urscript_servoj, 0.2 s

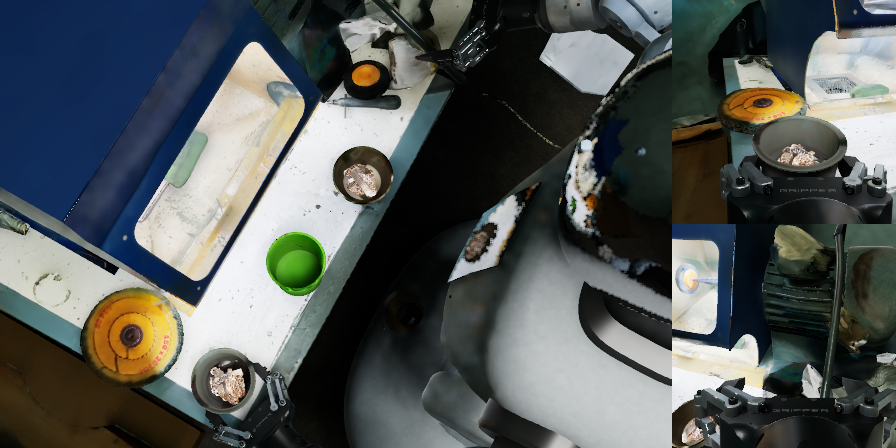R joints -112 76 71 136 20 -33 -39, 304 -314 202, 78 26 -57, 29 -96 -3, 103. L joints 105 -67 -29 -105 -15 -11 6, 321 229 20, 89 -25 -38, -26 -96 0, 80. Camera 150 200 1197, 12 -21 -97, -87 -49 0
servoj([-1.9486, 1.3250, 1.2307, 2.3717, 0.3476, -0.5773, -0.6759]) # right
rq_move(0) # right
servoj([1.8357, -1.1773, -0.5010, -1.8362, -0.2614, -0.1910, 0.1049]) # left
rq_move(58) # left

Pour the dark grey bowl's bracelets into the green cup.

servoj([1.9148, -1.1091, -0.5424, -1.9725, -0.2865, -0.1554, 0.1466]) # left
rq_move(159) # left
